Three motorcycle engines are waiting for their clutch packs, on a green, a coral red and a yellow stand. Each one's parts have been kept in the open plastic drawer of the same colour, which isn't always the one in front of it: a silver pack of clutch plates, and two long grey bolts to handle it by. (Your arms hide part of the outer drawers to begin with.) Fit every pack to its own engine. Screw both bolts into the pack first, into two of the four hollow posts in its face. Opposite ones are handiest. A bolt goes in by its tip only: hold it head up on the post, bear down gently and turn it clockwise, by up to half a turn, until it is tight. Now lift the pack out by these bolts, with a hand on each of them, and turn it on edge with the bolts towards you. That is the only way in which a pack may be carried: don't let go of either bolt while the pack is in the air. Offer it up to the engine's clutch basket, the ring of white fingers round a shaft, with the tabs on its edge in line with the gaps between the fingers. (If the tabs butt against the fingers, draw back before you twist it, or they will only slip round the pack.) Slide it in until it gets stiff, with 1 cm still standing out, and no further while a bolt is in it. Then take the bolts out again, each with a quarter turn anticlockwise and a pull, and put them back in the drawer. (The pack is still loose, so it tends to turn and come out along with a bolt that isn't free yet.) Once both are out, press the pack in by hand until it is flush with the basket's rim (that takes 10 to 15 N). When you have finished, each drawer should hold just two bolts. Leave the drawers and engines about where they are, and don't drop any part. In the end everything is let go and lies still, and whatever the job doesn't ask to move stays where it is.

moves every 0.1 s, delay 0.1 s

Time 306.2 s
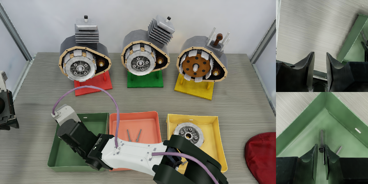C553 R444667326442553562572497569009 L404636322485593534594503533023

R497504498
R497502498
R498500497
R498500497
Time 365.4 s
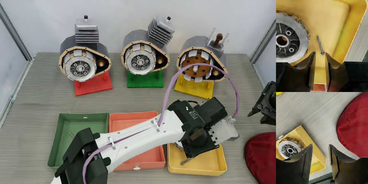C553 R598634327516590539580511441030 L550659306544590503520494402018

R499503507503499502500 L500522491498500504500
R499502506502499502500 L500521491498501503500
R499502503 L499516491499501503500
R500502501 L498514491499501503500
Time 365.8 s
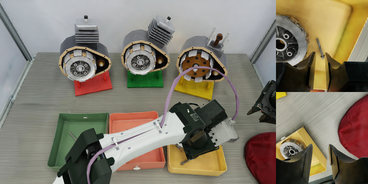C553 R598634329514589543580515442030 L551662305543590503520493402018

R500502500 L497512491499501503500
R500502499 L497512491498501504500
R500502499 L496511492498500504500
R500502499 L496510492498500504500
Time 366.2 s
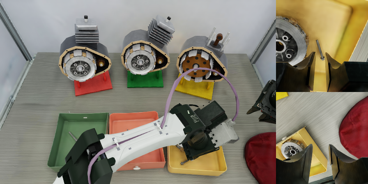C553 R598634329514589543580515442030 L551663305543590503520493402018

R500502499 L496508492498500503500
R500502499 L496506494499500503500
L495505496
L496502499
